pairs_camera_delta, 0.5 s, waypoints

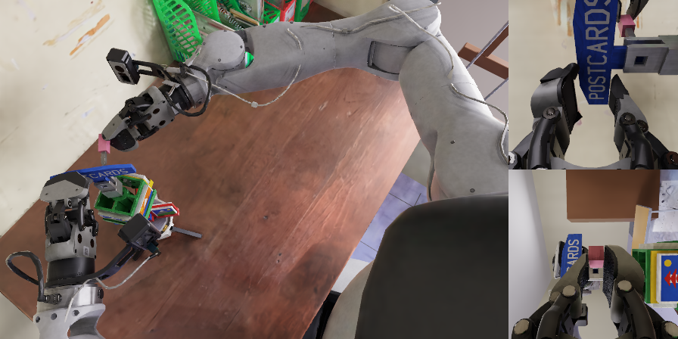R -246 -54 573, -79 57 -23, 0 37 93, 13. L -267 22 503, -16 -92 36, 0 36 93, 27. Camera 903, 0 -36 -93

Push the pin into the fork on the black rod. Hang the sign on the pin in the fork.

R: position x=+0 y=+0 z=+0 rotation rx=+0.0 ry=+0.1 rz=+0.0 grip=-13 | L: position x=+1 y=+2 z=+5 rotation rx=-0.2 ry=+0.2 rz=-0.1 grip=-27
